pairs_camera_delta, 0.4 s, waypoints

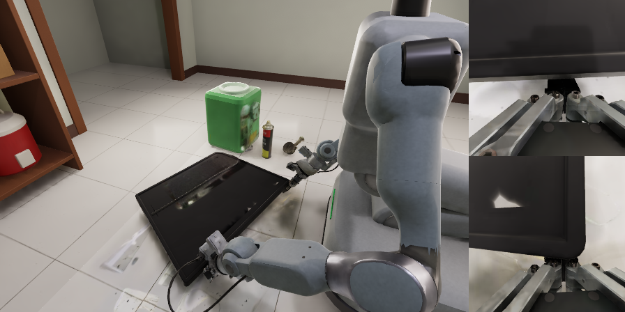R 244 174 1228, -54 68 50, 51 -22 83, 0. L -97 404 881, -39 49 78, 67 -42 61, 0. Camera 852, 0 -83 -56

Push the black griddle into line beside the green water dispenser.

R: position x=-25 y=-8 z=+1 rotation rx=-1.6 ry=+2.6 rz=+3.0 | L: position x=-54 y=-30 z=+21 rotation rx=+1.7 ry=-2.3 rz=+1.3
